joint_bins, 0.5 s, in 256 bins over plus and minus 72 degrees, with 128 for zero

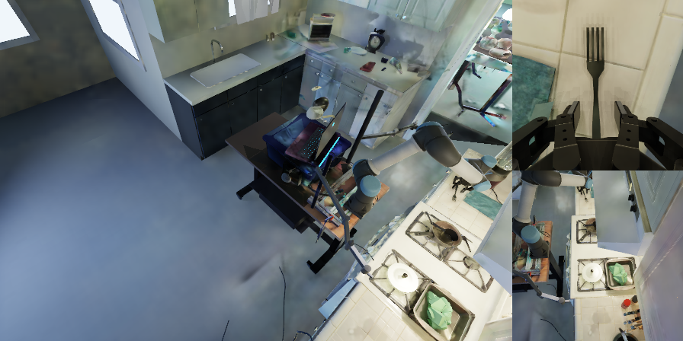R joints -134 -51 85 -123 -90 124, 386 585 29, -1 -1 -100, -98 -21 1, 41. Camera 203 -1107 1412, -48 43 -77, 67 75 0

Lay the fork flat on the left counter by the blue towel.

128 114 127 143 128 128 241
